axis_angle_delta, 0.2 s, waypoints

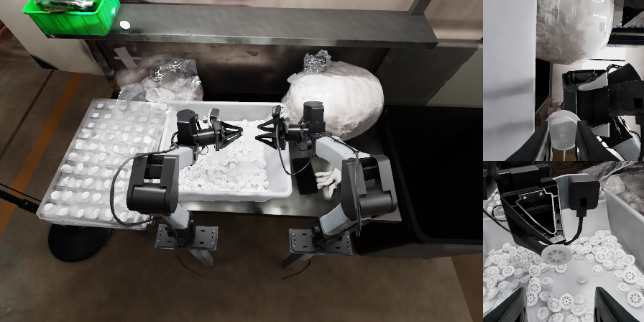R 318 -11 198, 14 97 -21, 98 -16 -8, 46. L 322 63 189, 30 -95 -11, 6 -9 99, 20. Camera -178 38 901, 48 1 -88, 4 -100 0

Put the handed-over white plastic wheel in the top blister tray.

right position: -0.5 -2.7 1.3; rotation: -0.43 0.15 -0.89 7.1; gripper: 4.6
left position: 0.5 4.2 1.3; rotation: 0.47 -0.67 0.58 7.0; gripper: 1.5
